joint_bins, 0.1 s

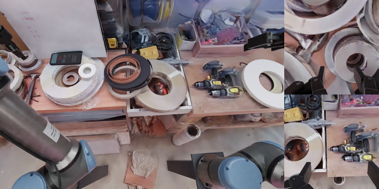R joints -73 -55 -112 -76 82 16, 377 -406 411, 46 0 -89, -2 -100 -1, 87. L joints -57 -120 -83 -67 90 -98, 635 605 114, -1 -1 -100, 76 65 -1, 48. Camera 73 3 762, 41 -6 -91, -7 -100 3

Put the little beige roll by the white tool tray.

128 128 128 128 128 128 254 128 127 128 130 128 128 141
